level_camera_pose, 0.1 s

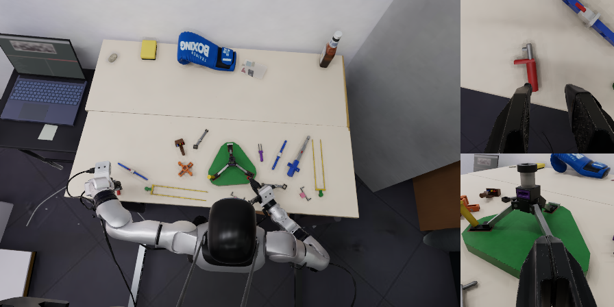R 96 1011 246, -58 8 81, 82 0 58, 0. L -430 1005 221, -4 96 27, 98 -1 19, 27. Camera 1079, 1 94 33, 100 -1 0
R524753311442508581582500558000 L392751305496596527598499519027

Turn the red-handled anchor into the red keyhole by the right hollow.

L390753303493597525597501524028
